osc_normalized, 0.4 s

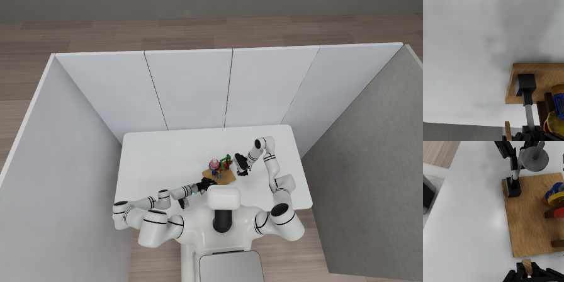R 340 -155 100, -10 25 -96, 94 35 -1, 11. L 286 -1 103, 37 -79 -49, 91 42 0, 9. Camera -120 43 1356, 48 -3 -88, -4 -100 1

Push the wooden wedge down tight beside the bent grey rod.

[-0.091, 0.277, -0.011, 0.207, 0.084, 0.049, 1.00, 0.000, 0.000, 0.000, 0.000, 0.000, 0.000, 1.00]
